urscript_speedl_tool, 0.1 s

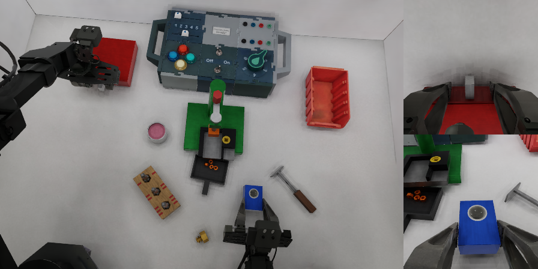R 139 729 43, 6 43 90, 100 3 -8, 44. L -277 749 376, 1 99 14, -99 0 12, 57. Camera 774, 1 96 29, 100 -1 0

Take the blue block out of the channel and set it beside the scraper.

speedl(in_tool([-0.027, 0.004, 0.012, -0.01, 0.01, -0.03]), a=5) # right
rq_move(255) # right
speedl(in_tool([0.000, 0.000, 0.000, 0.00, 0.00, 0.00]), a=5) # left
rq_move(43) # left
